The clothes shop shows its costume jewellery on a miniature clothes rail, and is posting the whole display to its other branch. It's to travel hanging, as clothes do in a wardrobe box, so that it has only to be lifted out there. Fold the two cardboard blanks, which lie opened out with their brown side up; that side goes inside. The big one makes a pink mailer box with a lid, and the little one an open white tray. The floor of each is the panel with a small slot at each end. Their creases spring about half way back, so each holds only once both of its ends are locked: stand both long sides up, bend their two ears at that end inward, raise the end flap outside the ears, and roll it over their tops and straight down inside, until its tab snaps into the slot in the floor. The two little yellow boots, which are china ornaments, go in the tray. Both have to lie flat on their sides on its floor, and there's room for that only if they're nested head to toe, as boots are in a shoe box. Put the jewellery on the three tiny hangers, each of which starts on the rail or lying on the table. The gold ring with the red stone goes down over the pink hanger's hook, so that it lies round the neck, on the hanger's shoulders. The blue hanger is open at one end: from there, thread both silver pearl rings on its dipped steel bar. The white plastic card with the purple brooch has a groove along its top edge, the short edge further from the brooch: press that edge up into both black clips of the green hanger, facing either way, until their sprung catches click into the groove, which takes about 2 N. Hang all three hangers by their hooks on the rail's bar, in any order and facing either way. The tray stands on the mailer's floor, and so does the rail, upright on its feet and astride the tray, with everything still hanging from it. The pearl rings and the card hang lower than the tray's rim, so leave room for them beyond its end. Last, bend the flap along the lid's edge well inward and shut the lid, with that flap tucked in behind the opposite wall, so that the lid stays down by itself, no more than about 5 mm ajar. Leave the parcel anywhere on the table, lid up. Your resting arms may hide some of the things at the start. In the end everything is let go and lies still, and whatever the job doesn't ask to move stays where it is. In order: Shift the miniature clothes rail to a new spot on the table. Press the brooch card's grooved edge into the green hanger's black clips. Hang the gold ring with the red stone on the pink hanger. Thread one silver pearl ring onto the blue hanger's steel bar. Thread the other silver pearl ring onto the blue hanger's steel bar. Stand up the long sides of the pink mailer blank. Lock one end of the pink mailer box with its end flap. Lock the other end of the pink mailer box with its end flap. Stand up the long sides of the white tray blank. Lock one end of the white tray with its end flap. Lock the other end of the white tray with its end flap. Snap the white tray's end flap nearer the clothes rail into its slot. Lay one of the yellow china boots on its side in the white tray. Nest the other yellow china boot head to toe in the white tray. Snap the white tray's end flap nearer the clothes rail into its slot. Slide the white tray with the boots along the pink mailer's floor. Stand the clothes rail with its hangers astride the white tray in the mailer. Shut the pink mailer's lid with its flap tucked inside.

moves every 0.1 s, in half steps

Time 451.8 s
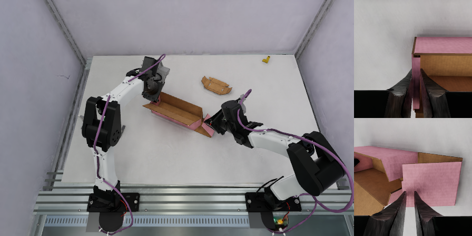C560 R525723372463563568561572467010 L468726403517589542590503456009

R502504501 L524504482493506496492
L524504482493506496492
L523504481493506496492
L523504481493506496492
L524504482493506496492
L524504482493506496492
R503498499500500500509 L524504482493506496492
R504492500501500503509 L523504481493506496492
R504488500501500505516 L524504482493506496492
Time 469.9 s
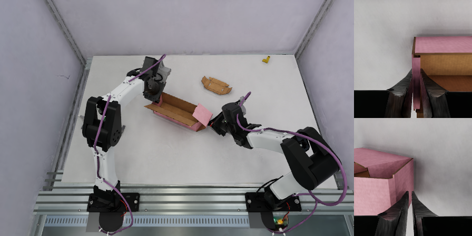C560 R526728373464563568563571468004 L471726402521589540589500455008

R495514501 L507504488
R495514501 L507504488
R495510501 L507504488
R497504501 L507504488
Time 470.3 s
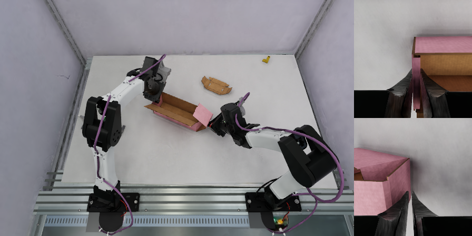C560 R526730373464565567563570466004 L471726402521589540589500455008

R498498503 L507504488
R498494503 L507504488
R498496503 L507504488
R498496503 L507504488
R498496503 L507504488
R498496503 L507504488
R499496502 L507504488
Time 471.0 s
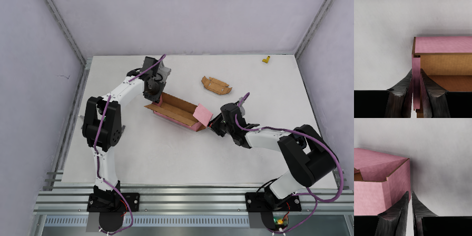C560 R526730373464565567563570466004 L471726402521589540589500455008

R499496502 L507504488
L507504488
R496488502 L507504488
R491478504 L507504488
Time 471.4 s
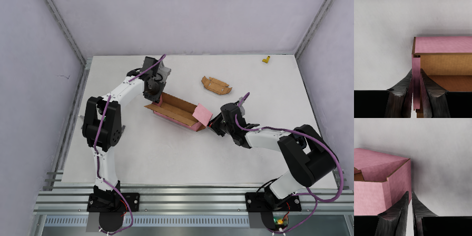C560 R526730373464564568563570466004 L471726402521589540589500455008

R490470506500498500505 L507504488
R488462505500498500505 L507504488
R491460499499498502506 L507504488
R490452501 L507504488
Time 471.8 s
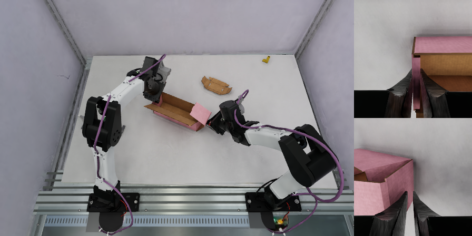C560 R525728374465566566564569465008 L471726402521589540589500455008

R490446501505498507512 L507504488
R491444499508498510510 L507504488
R495448497507498511516 L507504488
R496454495506498510510 L507504488
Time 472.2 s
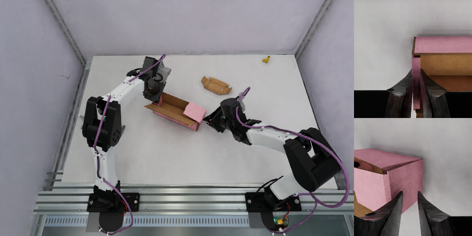C560 R525723375463563568562571467023 L471726402521589540589500455008

R499464495504498509518 L507504488
R499472495504498509512 L507504488
R499476495501500510518 L507504488
R499478495501500510511 L507504488
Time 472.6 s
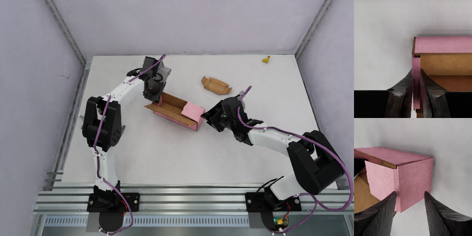C560 R523719375460559570559575470043 L471726402521589540589500455008

R497486494500500504511 L507504488
R496494495496500500505 L507504488
R492496498495500497507 L507504488
R490496501492502493505 L507504488
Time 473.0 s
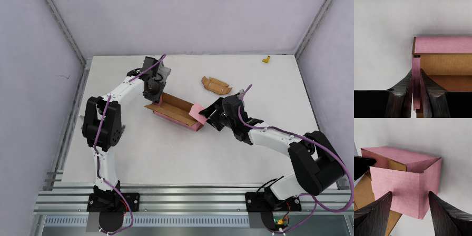C560 R522717376458558570558577471053 L471726402521589540589500455008

R488506500487502486500 L507504488
R485508503486502480500 L507502488
R485512503485502475500 L507504488
R488516500482502471500 L507504488
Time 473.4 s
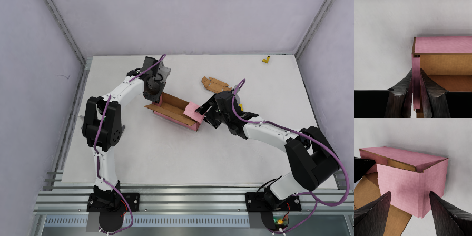C560 R518715378461563568562572469055 L471726402521589540589500455008

R492520498481502468495 L507504488
R495520497480502467495 L507504488
R501524494480504463494 L507504488
R502524492478502462500 L508504486
